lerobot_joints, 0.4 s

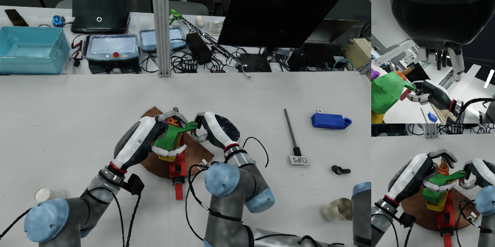R joints 23 -52 101 -235 -40 -60, 563 -122 148, 22 80 -55, 97 -23 6, 21, tips -29 117 186, -30 153 188, -52 159 185, -19 106 114, -62 116 85. L joints -16 -118 -110 -11 48 87, 458 -60 314, -17 -96 21, -91 7 -41, 57, tips -66 -94 181, -64 -170 185, -84 -159 173, -37 -102 119, -79 -117 77. Camera 186 -29 844, 50 -7 -86, -6 -100 5
{"right_j1.pos": 22.6, "right_j2.pos": -52.2, "right_j3.pos": 101.4, "right_j4.pos": -234.8, "right_j5.pos": -39.9, "right_j6.pos": -60.3, "right_grip.pos": 20, "right_thumb_x.pos": -29.4, "right_thumb_y.pos": 117.2, "right_thumb_z.pos": 186.4, "right_index_x.pos": -30.1, "right_index_y.pos": 152.9, "right_index_z.pos": 188.4, "right_middle_x.pos": -51.5, "right_middle_y.pos": 159.3, "right_middle_z.pos": 185.0, "right_ring_x.pos": -18.6, "right_ring_y.pos": 106.0, "right_ring_z.pos": 114.0, "right_little_x.pos": -62.2, "right_little_y.pos": 116.1, "right_little_z.pos": 84.8, "left_j1.pos": -15.9, "left_j2.pos": -117.6, "left_j3.pos": -110.3, "left_j4.pos": -11.1, "left_j5.pos": 47.6, "left_j6.pos": 87.2, "left_grip.pos": 54, "left_thumb_x.pos": -66.1, "left_thumb_y.pos": -93.9, "left_thumb_z.pos": 181.3, "left_index_x.pos": -64.2, "left_index_y.pos": -169.8, "left_index_z.pos": 184.6, "left_middle_x.pos": -83.7, "left_middle_y.pos": -159.0, "left_middle_z.pos": 172.9, "left_ring_x.pos": -37.0, "left_ring_y.pos": -101.9, "left_ring_z.pos": 119.2, "left_little_x.pos": -79.5, "left_little_y.pos": -117.0, "left_little_z.pos": 76.9}

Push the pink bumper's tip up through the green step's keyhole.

{"right_j1.pos": 22.5, "right_j2.pos": -52.3, "right_j3.pos": 101.4, "right_j4.pos": -234.8, "right_j5.pos": -39.4, "right_j6.pos": -60.2, "right_grip.pos": 0, "right_thumb_x.pos": -29.4, "right_thumb_y.pos": 117.2, "right_thumb_z.pos": 186.4, "right_index_x.pos": -30.0, "right_index_y.pos": 152.3, "right_index_z.pos": 188.0, "right_middle_x.pos": -51.5, "right_middle_y.pos": 159.2, "right_middle_z.pos": 184.9, "right_ring_x.pos": -18.5, "right_ring_y.pos": 106.1, "right_ring_z.pos": 113.8, "right_little_x.pos": -62.2, "right_little_y.pos": 116.1, "right_little_z.pos": 84.7, "left_j1.pos": -15.9, "left_j2.pos": -117.6, "left_j3.pos": -110.3, "left_j4.pos": -11.1, "left_j5.pos": 47.6, "left_j6.pos": 87.2, "left_grip.pos": 58, "left_thumb_x.pos": -66.2, "left_thumb_y.pos": -94.6, "left_thumb_z.pos": 181.0, "left_index_x.pos": -64.2, "left_index_y.pos": -169.8, "left_index_z.pos": 184.6, "left_middle_x.pos": -83.7, "left_middle_y.pos": -159.0, "left_middle_z.pos": 172.9, "left_ring_x.pos": -36.8, "left_ring_y.pos": -102.0, "left_ring_z.pos": 118.9, "left_little_x.pos": -79.5, "left_little_y.pos": -117.0, "left_little_z.pos": 76.9}
